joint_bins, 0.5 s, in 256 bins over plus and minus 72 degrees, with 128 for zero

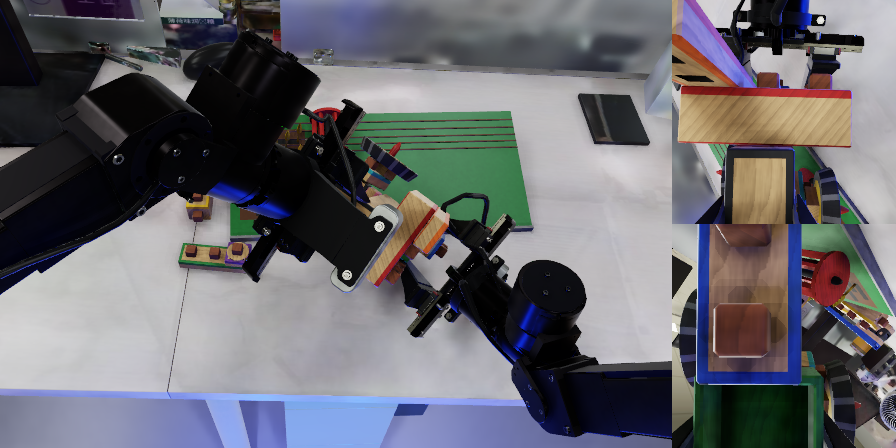R joints 21 98 31 61 -20 138, 384 -89 124, 74 65 -13, -58 53 -62, 52. L joints -40 94 97 -50 13 90, 322 -6 249, 33 -59 -74, -60 47 -64, 31. Camera -10 8 700, 57 0 -82, 7 -100 5

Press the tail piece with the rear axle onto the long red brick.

127 129 127 126 130 128 32 128 127 128 128 129 129 0
